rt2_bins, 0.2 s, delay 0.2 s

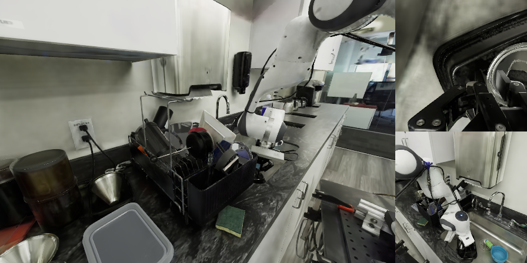R 446 -233 -74, 12 5 -99, 97 23 13, 22. Camera 305 480 402, 54 -77 -34, -82 -58 -1

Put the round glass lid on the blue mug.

0 128 127 127 128 128 128 254
